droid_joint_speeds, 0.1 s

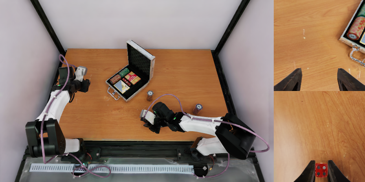R joints 51 75 26 -3 -15 -18, 159 -42 43, 18 62 -77, 96 -27 0, 14. L joints 6 76 52 -23 12 15, 367 306 153, 68 -15 -72, -23 -97 -2, 46. Camera -178 1 952, 52 1 -85, 0 -100 -1

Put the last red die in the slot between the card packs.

[-0.09, 0.35, 0.45, -0.04, 0.19, 0.00, 1.00, 0.00, 0.00, 0.00, 0.00, 0.00, 0.00, 0.48]
